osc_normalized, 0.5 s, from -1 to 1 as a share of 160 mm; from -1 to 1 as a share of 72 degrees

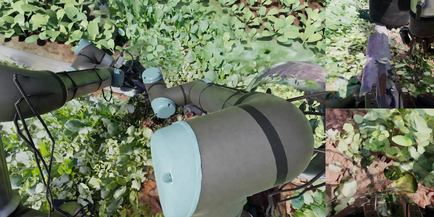R 429 -47 284, -29 -18 -94, -53 85 0, 44. L 607 91 345, -23 -75 -62, -96 29 1, 33. Camera 166 -50 1135, 37 3 -93, 3 -100 -2

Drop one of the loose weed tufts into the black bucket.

[0.000, 0.000, 0.000, 0.000, 0.000, 0.000, 0.91, 0.000, 0.001, 0.005, 0.000, 0.000, 0.000, 0.25]
